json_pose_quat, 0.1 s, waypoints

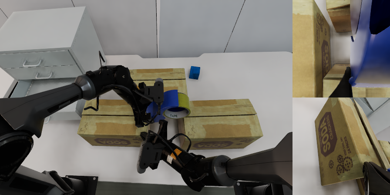R 174 63 167, 59 67 -46, 74 -22 63, 0. L 248 40 190, -2 -39 -92, -100 1 2, 58. Camera -11 9 705, 53 8 -84, 3 -100 -8
{"right": {"position": [0.174, 0.063, 0.167], "rotation": [0.015, -0.583, -0.623, -0.521], "gripper": 0.000}, "left": {"position": [0.248, 0.040, 0.190], "rotation": [0.149, 0.692, -0.694, 0.131], "gripper": 0.058}}

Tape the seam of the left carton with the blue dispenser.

{"right": {"position": [0.180, 0.067, 0.190], "rotation": [0.015, -0.584, -0.608, -0.537]}, "left": {"position": [0.250, 0.040, 0.200], "rotation": [0.139, 0.690, -0.696, 0.143], "gripper": 0.016}}
